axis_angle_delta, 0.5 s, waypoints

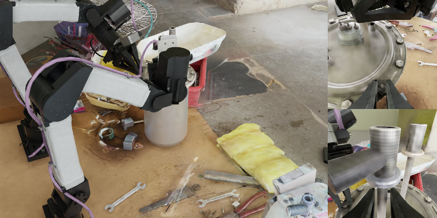R 358 29 298, 27 96 -5, 96 -27 4, 17. L 305 84 250, 37 -76 -54, -90 -44 0, 10. Camera -86 -905 859, 35 74 -58, 90 -44 0

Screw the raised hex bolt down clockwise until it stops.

right position: -0.3 0.3 0.0; rotation: -0.04 -0.37 0.93 1.7; gripper: 0.0
left position: 0.1 0.0 0.0; rotation: 0.00 0.00 -1.00 9.7; gripper: 0.0
